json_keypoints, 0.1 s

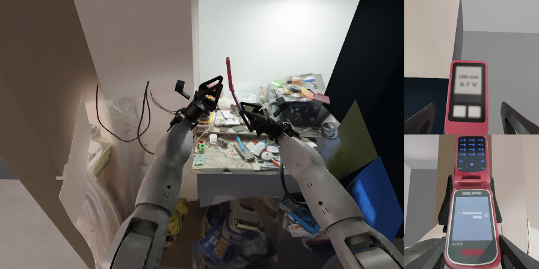R 749 -70 254, 6 83 55, 100 -7 1, 52. L 751 12 344, -2 -62 79, -100 5 1, 69. Base. Camera 153 60 574, 81 1 -58, 1 -100 0
{"right": {"points": [742.2, -170.2, 187.4, 713.1, -67.6, 253.2, 784.6, -73.0, 254.1]}, "left": {"points": [753.9, 86.4, 250.0, 706.9, 14.3, 344.7, 795.7, 9.9, 343.7]}, "base": [0.0, 0.0, 0.000]}

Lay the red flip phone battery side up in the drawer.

{"right": {"points": [742.3, -167.5, 184.8, 718.2, -66.4, 252.2, 779.1, -70.9, 252.9]}, "left": {"points": [756.5, 73.1, 252.6, 707.6, 3.9, 348.5, 796.1, -2.6, 347.9]}}
